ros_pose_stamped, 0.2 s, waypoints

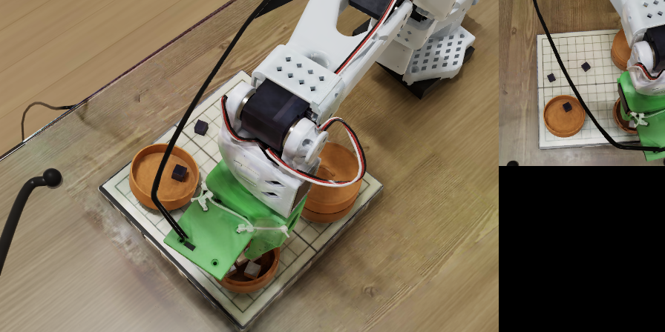R 280 55 71, 19 4 -98, -22 98 0, 16. Camera 396 202 567, -30 -34 -89, -75 66 0
pose: {position: {x: 0.2795, y: 0.0552, z: 0.0710}, orientation: {x: -0.111, y: 0.989, z: 0.009, w: 0.099}}
gripper: {position: 0.0162}

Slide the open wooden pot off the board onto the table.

pose: {position: {x: 0.2749, y: 0.0586, z: 0.0700}, orientation: {x: -0.179, y: 0.980, z: 0.002, w: 0.088}}
gripper: {position: 0.0152}
